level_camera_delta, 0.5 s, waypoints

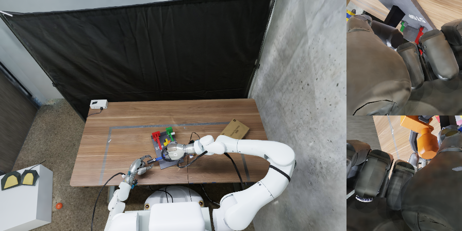R -24 1111 502, -24 69 68, 96 8 26, 43, tips -45 -139 233, -42 -192 235, -13 -144 130, 6 -146 130, 25 -150 123. L -170 1303 499, 83 46 33, -36 -2 93, 42, tips -39 137 237, -38 187 236, -12 143 138, 9 144 134, 28 149 125. Camera 1391, -1 83 56, 100 2 0

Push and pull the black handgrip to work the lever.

R506486484501501499504 L484488494501500499503t500500500r500500500l500500500
